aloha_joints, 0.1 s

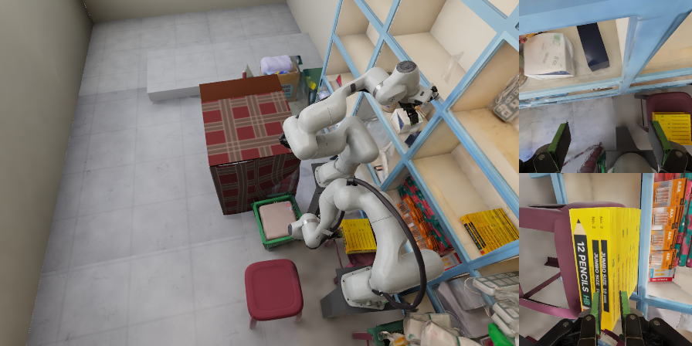R joints 100 78 20 -104 -75 96 97, -25 32 -338, 91 -2 -42, 42 0 91, 24. L joints 9 -87 7 -165 3 107 13, 246 369 291, 48 4 -88, 0 -100 -4, 88. Camera -555 -489 1264, 5 53 -85, 100 -9 0
[0.165, -1.521, 0.119, -2.886, 0.059, 1.859, 0.221, 1.00, 1.748, 1.369, 0.354, -1.810, -1.314, 1.671, 1.692, 0.27]

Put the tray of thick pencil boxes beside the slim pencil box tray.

[0.165, -1.521, 0.119, -2.886, 0.059, 1.859, 0.221, 1.00, 1.869, 1.599, 0.307, -1.501, -1.252, 1.521, 1.640, 0.74]
